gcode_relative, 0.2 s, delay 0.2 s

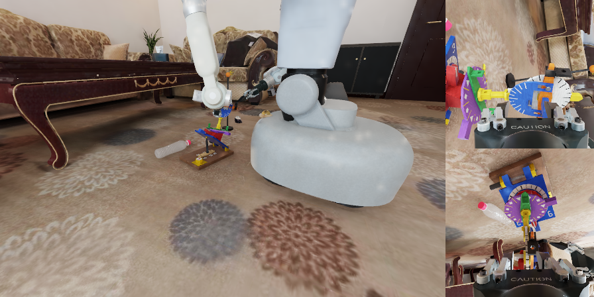R 360 -163 290, 45 79 -43, -82 55 16, 37. L 383 30 276, 45 -83 -34, 0 -38 92, 57. Camera -126 840 474, 47 -78 -41, -86 -52 0

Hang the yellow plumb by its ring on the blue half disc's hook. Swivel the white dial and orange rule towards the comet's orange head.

T1 G91 G1 X34.1 Y-7.1 Z-31.5 A-6.2 B6.1 C-5.1 S24.8
T2 G91 G1 X13.0 Y-10.1 Z32.1 A5.7 B16.0 C1.5 S33.8
